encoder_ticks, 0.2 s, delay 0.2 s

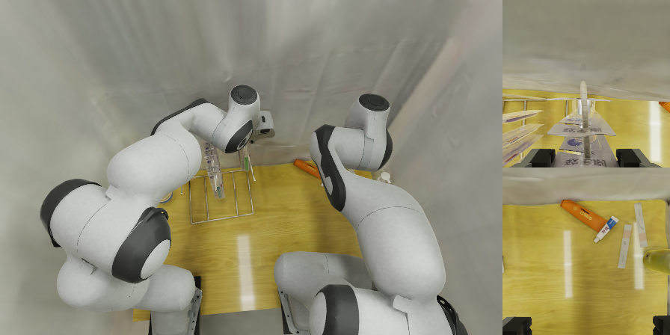R joints -7 -36 -11 -152 -8 116 31, 329 -348 347, -2 0 -100, 3 -100 0, 78. L joints -9 -3 -23 -130 6 134 3, 458 -44 306, 15 2 -99, 10 -99 0, 41. Camera -91 -42 1126, 48 -2 -88, -5 -100 -1
1966,1639,1919,316,1957,3364,2400,78,1941,2014,1789,563,2118,3578,2080,41

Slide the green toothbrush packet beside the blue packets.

1966,1639,1919,316,1957,3364,2400,78,1936,1987,1787,546,2103,3570,2084,36
